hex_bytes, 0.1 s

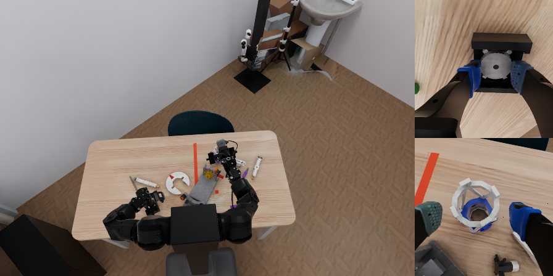R 50 1215 623, -20 71 67, 96 0 28, 73. L -306 1315 343, -2 100 -1, 45 0 -89, 33. Camera 1334, -1 86 51, 100 1 0

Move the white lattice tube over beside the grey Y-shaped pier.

7FC803823800800800395800800800800800800FFF
